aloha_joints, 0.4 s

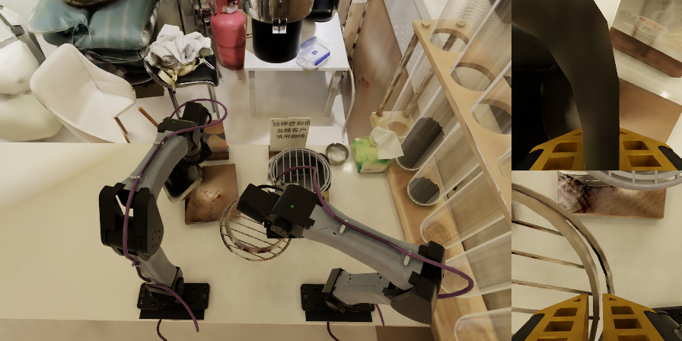R joints 61 71 71 -84 20 60, 147 -84 194, 34 -9 -94, -3 -100 8, 6. L joints -11 98 83 -59 -13 -41, 373 193 143, 31 17 -94, 52 -86 2, 10. Camera -126 -25 905, 52 3 -86, 1 -100 -2
[-0.196, 1.709, 1.446, -1.027, -0.223, -0.710, 0.11, 1.056, 1.237, 1.231, -1.469, 0.346, 1.050, 0.06]

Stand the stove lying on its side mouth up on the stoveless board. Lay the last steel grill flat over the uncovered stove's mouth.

[-0.420, 1.673, 1.525, -1.159, -0.425, -0.519, 0.00, 1.060, 1.219, 1.229, -1.480, 0.352, 1.058, 0.00]
